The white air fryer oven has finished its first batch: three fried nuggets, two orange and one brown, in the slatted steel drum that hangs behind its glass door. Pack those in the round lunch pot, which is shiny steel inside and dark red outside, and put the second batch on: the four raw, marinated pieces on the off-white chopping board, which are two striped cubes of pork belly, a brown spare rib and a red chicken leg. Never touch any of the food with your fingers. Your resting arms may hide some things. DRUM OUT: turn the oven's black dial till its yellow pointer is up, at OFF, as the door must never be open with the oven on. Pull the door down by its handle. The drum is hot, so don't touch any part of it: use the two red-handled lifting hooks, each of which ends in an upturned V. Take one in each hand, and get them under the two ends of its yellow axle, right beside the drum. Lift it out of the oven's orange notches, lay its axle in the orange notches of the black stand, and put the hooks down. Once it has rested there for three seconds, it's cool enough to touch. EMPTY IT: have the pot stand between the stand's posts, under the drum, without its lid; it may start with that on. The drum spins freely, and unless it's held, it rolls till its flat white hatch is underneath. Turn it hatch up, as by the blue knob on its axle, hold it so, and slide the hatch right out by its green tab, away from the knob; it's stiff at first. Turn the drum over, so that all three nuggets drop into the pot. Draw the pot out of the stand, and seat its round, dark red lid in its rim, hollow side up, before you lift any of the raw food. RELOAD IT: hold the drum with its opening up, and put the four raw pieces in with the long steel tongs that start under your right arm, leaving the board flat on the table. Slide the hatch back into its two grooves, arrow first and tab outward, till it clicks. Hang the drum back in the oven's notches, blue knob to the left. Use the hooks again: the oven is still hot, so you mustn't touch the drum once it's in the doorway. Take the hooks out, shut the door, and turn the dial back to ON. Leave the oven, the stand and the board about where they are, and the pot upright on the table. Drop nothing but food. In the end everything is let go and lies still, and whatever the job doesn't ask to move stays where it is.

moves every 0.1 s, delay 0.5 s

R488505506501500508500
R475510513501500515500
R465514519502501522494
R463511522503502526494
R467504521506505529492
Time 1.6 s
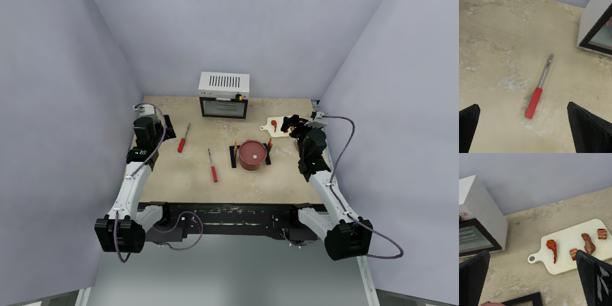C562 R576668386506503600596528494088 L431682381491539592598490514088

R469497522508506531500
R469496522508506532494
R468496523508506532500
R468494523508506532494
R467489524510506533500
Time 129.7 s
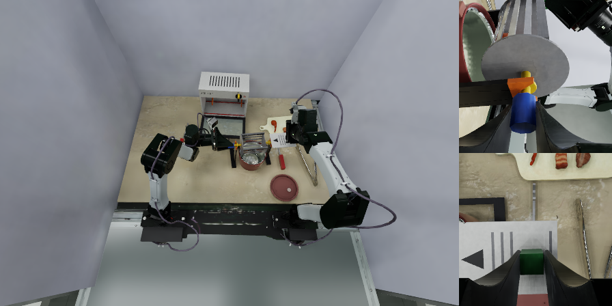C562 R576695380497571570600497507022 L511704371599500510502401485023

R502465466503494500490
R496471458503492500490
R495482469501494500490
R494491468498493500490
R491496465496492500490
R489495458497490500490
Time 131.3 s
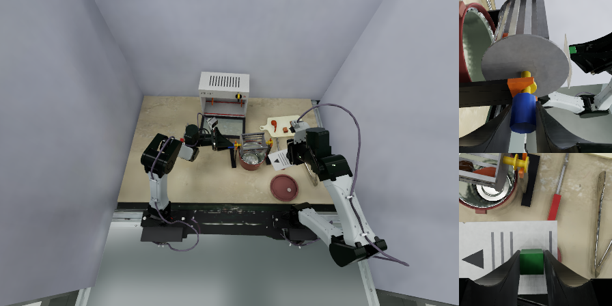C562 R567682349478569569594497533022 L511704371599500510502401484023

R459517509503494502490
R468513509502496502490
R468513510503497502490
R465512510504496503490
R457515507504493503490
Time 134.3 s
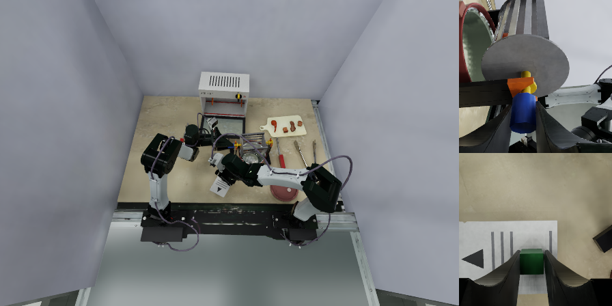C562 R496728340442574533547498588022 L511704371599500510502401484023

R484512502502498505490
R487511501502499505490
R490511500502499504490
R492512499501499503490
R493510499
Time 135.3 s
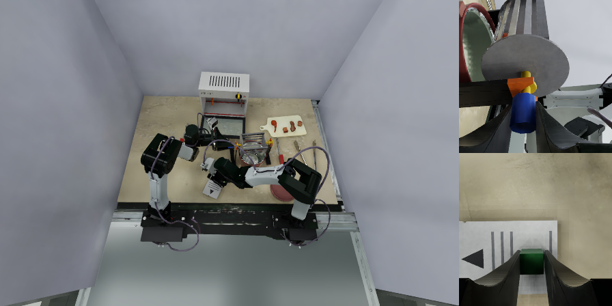C562 R487738341436571530541498591022 L511704371599500510502401484023

R494504498
R494504499
R495504498
R495504498
R495504498
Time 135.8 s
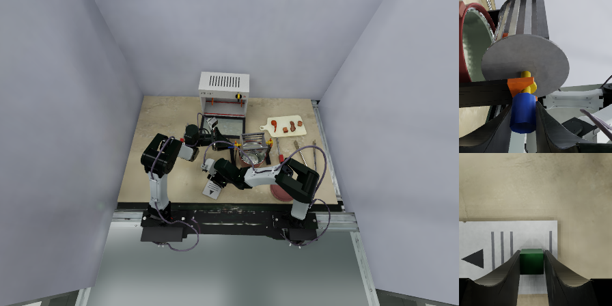C562 R486740341436571530541498591022 L511704371599500510502401484023

R495504498
R495504498
R496504498
R497503498
R498501499
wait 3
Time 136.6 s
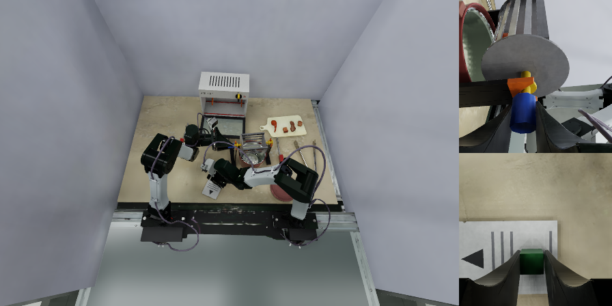C562 R485740341435570530540498591022 L511704371599500510502401484023

hold
R500501499500500500521
R500500499500500500521
R500500499500500500519
hold
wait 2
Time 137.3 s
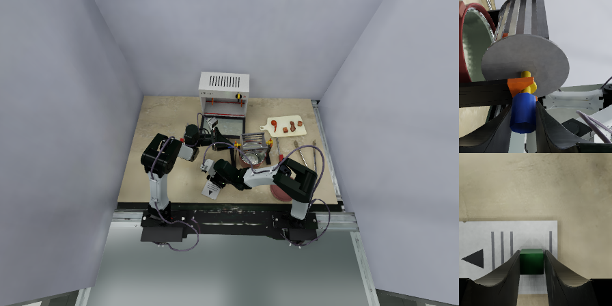C562 R485741341435569530540498592022 L511704371599500510502401484023

hold
R504488499
R506475498
R511463498 L500500500514500502490
R513451499 L500500500529500503490
R522452502502498502500 L500500500537499504490
R532459504504497502500 L500500500539499505490
R539468505504496502500 L500500500537499505490
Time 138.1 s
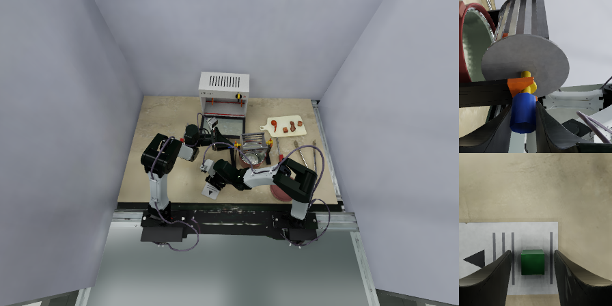C562 R485741340435569530540498592042 L511704371599500510502401484023

R548479505504495501495 L499500500536498505490
R548483504504494501495 L499501500536498505490
R547483502505492501500 L499501499536498505490
R545482501505492502500 L498502498536497505490
R545481501505491502500 L498502498535497505490
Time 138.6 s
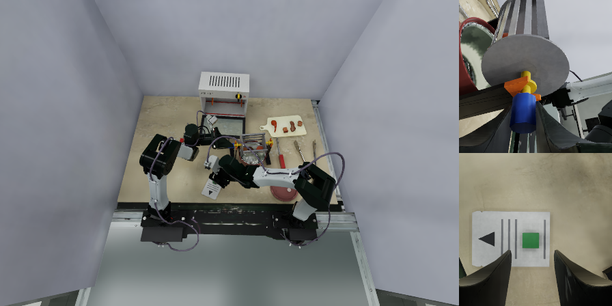C562 R490726340431566531538497592042 L511704371600499509504411455023

R545483500505491502500 L498502498535497504490
R545485498505490501493 L498502498535497504490
R545486495504489501493 L498502498536497504490
R543488494503489501495 L498502498535497504490
R530494492501490500500 L498502499526497504490
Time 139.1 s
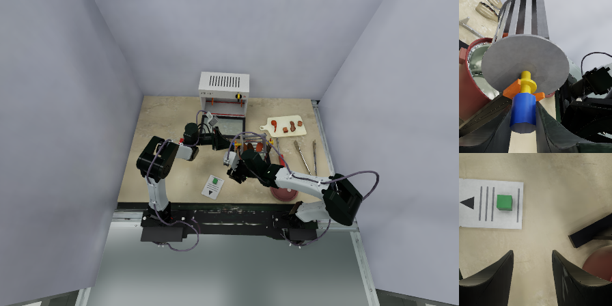C562 R508718343428561533535492593038 L511704372600499508506438422023

R525497489500490500500 L498502499523497503490
R521500487499490499500 L498503499520497503490
R522497489499492500500 L498503498519497503490
R521496491500493500500 L498503498517497503490
R516495490499493501500 L498503499514497502490
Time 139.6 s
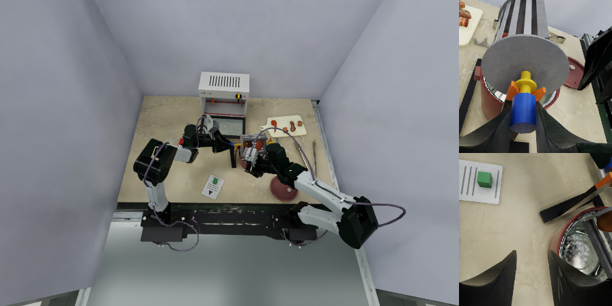C562 R525709347423554535532485594031 L511704372600499508508474404023

R512495491499493501500 L498503499512497502490
R510493492499494501500 L498503499510497502490
R509491493500495502500 L497503498509497502490
R508489495501496502500 L497503498508497502490
R505488496501496502500 L498503498520497503490
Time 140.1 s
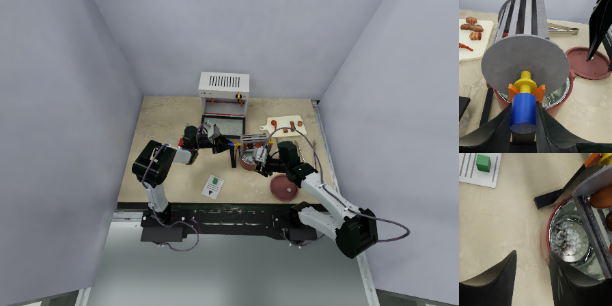C562 R533708346421553531526483595031 L511704372600499508508498400023

R502489496501497502500 L498504498532497504490
R500489496500497502500 L497504498539497504490
R499489497 L497503498542497505490
R500489498 L497503498542497505490
R500489498 L497503498542497505490
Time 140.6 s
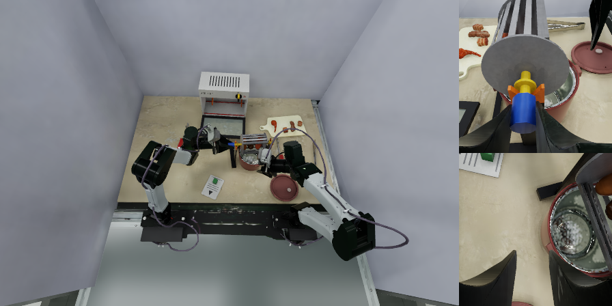C562 R537709345420553528523483596031 L511704372600499508508510401023

R500489498 L497503498542497505490
R500489499 L497503499542497505490
R500489499 L497503499542497505490
R500489499 L497504499542497505490
R500489499 L498504499543497504490
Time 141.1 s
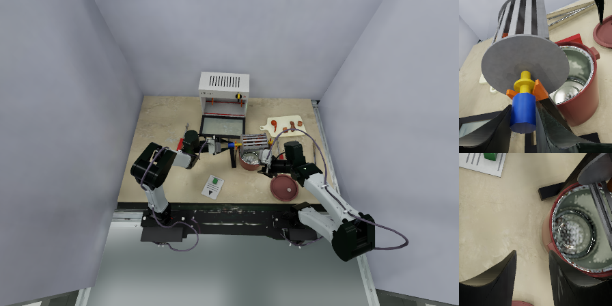C562 R537709344420553527521483596031 L511704372600499507507551414023

R500489499 L498504499544497504490
R500490499 L498504499544498504490
R500493498 L498503499544497504490
R500497498 L497503499544497504490
L497504499544497504490
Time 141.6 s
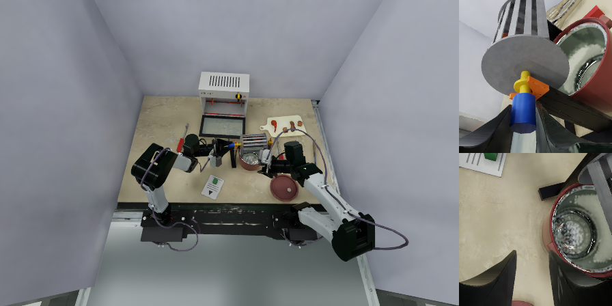C562 R537709344419553527521483596031 L511704372600500507504585447023

L497504499544497504490
L497504499543497504490
L497504499532497504490
L497503498521497503490
L497503498511498501490
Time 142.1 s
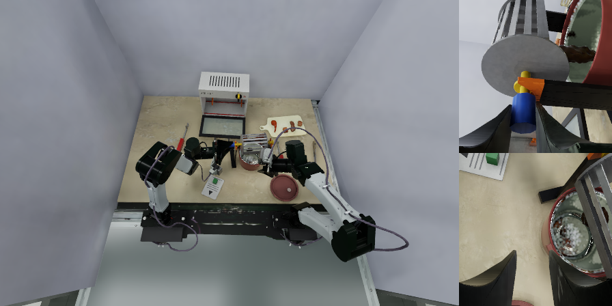C562 R537706344418552526521484596031 L511704373600499507501600493023

L497504498506498501490
L497505498503498501490
L498506498
L497506498
L497507498
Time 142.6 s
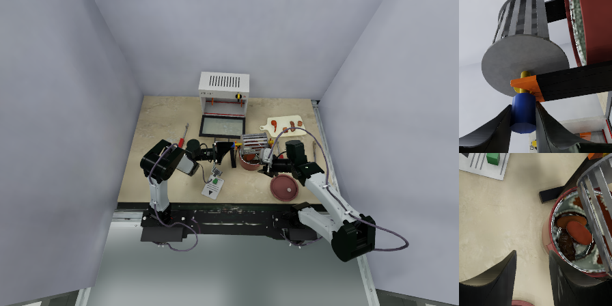C562 R537706344418552526521484597031 L511703373600500507498595532023

L497507498
L497507498
L497507498
L497507498
L498506498
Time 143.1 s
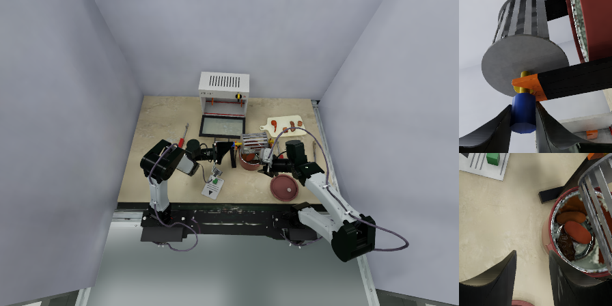C562 R537706344418552526521484596031 L511702373600499507498594535023

L498505499
L499503500
L499502500
L500502499
L500502499
L500502500
L499503500
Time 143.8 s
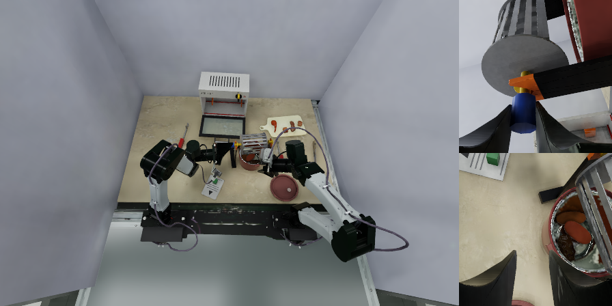C562 R537706344418552526521484596031 L511703372600500508497593536023

L499502500
L499502500
L499502500
L500502500
L500502499
R496504505 L500502499
R492507510 L499502500
R488511515 L499502500485500498490
R487512519 L500502500470500497490
R486512520 L500502500458501495490
R488510520 L499502500453501496490
R490508518502502500500 L499502500458501497490
R492507516502503500500 L500503499461501498490
R493506514502503500500 L501502499466501498490
R493505513502503500500 L501502499468501498490
